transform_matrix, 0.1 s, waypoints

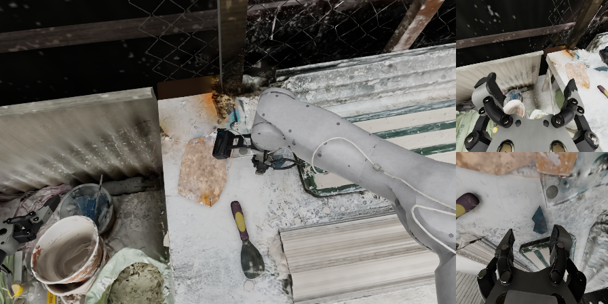R 536 -133 66, 6 0 -100, 94 -34 6, 73. L 460 354 271, 93 -24 -27, -25 -97 -1, 121. Camera 226 6 839, 41 -6 -91, -16 -99 0
right matrix: 0.342 0.938 0.064 0.536 0.939 -0.343 0.003 -0.133 0.025 0.059 -0.998 0.066; gripper: 0.073
left matrix: 0.259 -0.251 0.932 0.460 -0.076 -0.968 -0.240 0.354 0.963 -0.009 -0.270 0.271; gripper: 0.121

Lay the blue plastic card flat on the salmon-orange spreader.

right matrix: 0.236 0.968 0.084 0.549 0.972 -0.237 -0.006 -0.143 0.014 0.083 -0.996 0.060
